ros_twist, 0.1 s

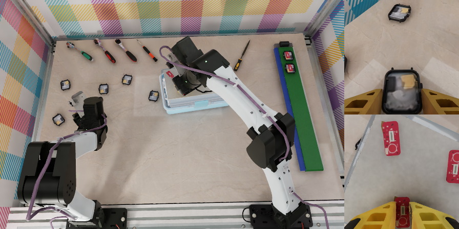R 430 4 138, 26 23 -94, 55 -84 -5, 13. L 389 381 35, 63 52 -58, 60 -79 -5, 37. Camera 28 38 902, 36 1 -93, -2 -100 -2

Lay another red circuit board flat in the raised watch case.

right_twist: {linear: {x: -0.132, y: -0.065, z: -0.009}, angular: {x: 0.27, y: 0.67, z: -1.09}}
right_gripper: {position: 0.000}
left_twist: {linear: {x: -0.121, y: -0.229, z: 0.020}, angular: {x: 0.02, y: 0.09, z: -1.00}}
left_gripper: {position: 0.000}
